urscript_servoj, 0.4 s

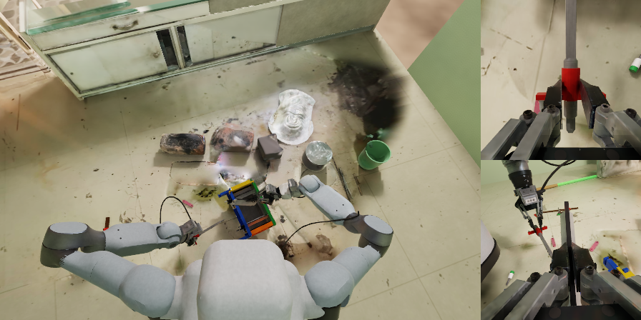R joints -18 43 -50 73 52 21 -63, 379 -39 289, -16 95 -28, 99 14 -8, 5. L joints -9 -23 102 -119 -61 31 -12, 232 215 151, 11 -21 -97, -86 -52 1, 19. Camera 46 15 1509, 41 -2 -91, 0 -100 2
servoj([-0.3182, 0.7468, -0.8752, 1.2732, 0.9080, 0.3741, -1.0992]) # right
rq_move(242) # right
servoj([-0.1498, -0.3981, 1.7751, -2.0685, -1.0700, 0.5453, -0.2160]) # left
rq_move(207) # left

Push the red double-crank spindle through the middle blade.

servoj([-0.1802, 0.7753, -0.9383, 1.2930, 0.6778, 0.2639, -1.1129]) # right
rq_move(255) # right
servoj([-0.2709, -0.5509, 1.8056, -2.0267, -1.1420, 0.5682, -0.1669]) # left
rq_move(242) # left
